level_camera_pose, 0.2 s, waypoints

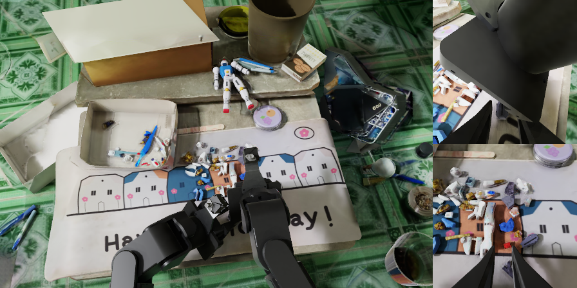R 63 755 294, -11 78 62, 99 1 16, 20. L 29 750 232, 73 49 47, 54 -1 -84, 30. Camera 787, 0 88 47, 100 0 0
R516689324489578562599501516020 L507688308573549547554499416030

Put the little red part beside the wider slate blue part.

R517688325490577563599499517019 L506689308573550547554500416030
